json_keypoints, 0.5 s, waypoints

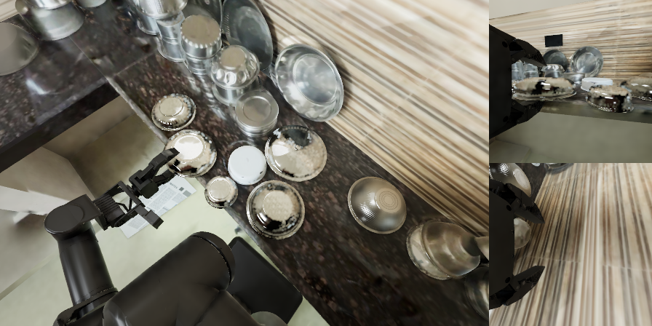R 481 -344 256, 94 23 -24, 25 -97 3, 103. L 160 543 53, 99 0 -16, -16 -1 -99, 79. Camera 102 200 698, 27 24 -93, 66 -75 0
{"right": {"points": [368.3, -371.9, 284.7, 466.0, -284.3, 254.0, 496.6, -403.3, 257.8]}, "left": {"points": [41.8, 542.4, 72.2, 152.5, 542.6, 4.7, 168.0, 543.2, 102.1]}}

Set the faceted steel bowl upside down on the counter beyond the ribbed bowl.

{"left": {"points": [69.1, 543.9, 142.2, 187.3, 544.7, 109.1, 190.5, 544.7, 160.1]}}
